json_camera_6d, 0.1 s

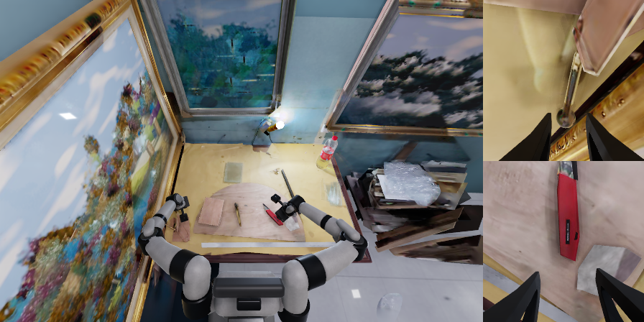R 231 314 1152, -16 48 86, 76 -50 42, 49. L -399 283 1252, -38 36 85, -86 19 -47, 29. Camera 1223, 2 -62 -79
{"right": {"position": [0.231, 0.314, 1.152], "rotation": [-0.628, -0.722, 0.290, 0.762, -0.496, 0.416], "gripper": 0.049}, "left": {"position": [-0.399, 0.283, 1.252], "rotation": [0.336, 0.911, -0.239, -0.861, 0.194, -0.470], "gripper": 0.029}}

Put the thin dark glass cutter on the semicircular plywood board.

{"right": {"position": [0.230, 0.314, 1.152], "rotation": [-0.628, -0.723, 0.289, 0.762, -0.496, 0.416], "gripper": 0.050}, "left": {"position": [-0.403, 0.284, 1.254], "rotation": [0.336, 0.909, -0.246, -0.866, 0.196, -0.461], "gripper": 0.030}}
